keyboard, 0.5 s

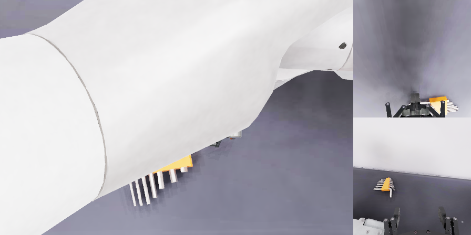R 221 560 157, -14 58 80, 99 1 17, 70. L -19 701 127, -22 98 2, -1 1 -100, 0. Camera 718, -6 99 15, 100 6 0

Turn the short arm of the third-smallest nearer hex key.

L> a12 r8 s2
